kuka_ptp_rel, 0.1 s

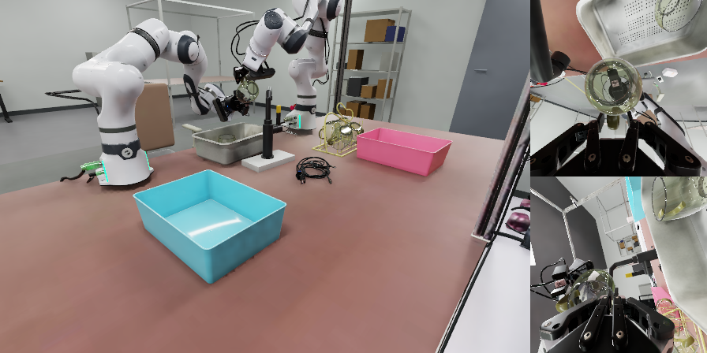R joints 107 56 12 -80 -78 51 -114, 13 55 235, 97 -16 20, 24 23 -94, 8. L joints -12 16 -64 -113 -29 91 -59, -13 47 327, -75 23 -63, -22 -97 -8, 46. Camera 990 -823 429, -64 65 -40, 71 70 1

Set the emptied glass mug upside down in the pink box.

R: GRIP(0.0)
L: PTP_REL {A1 -0.07, A2 -0.03, A3 0.07, A4 0.03, A5 -0.11, A6 -0.02, A7 0.06}
L: GRIP(46.1)
